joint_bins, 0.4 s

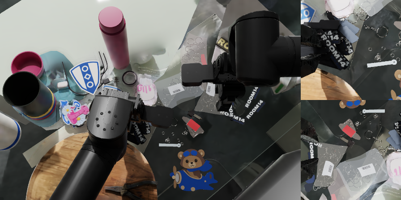R joints -18 -53 44 -123 -31 89 15, 270 -284 101, 0 0 -100, 79 -61 0, 32. L joints -43 9 -80 -69 -45 14 -73, 384 -30 39, 1 0 -100, -67 75 -1, 13. Camera 183 33 976, 22 -17 -96, -61 -79 0

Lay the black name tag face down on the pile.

128 128 128 128 128 128 128 90 128 130 128 126 129 128 129 65
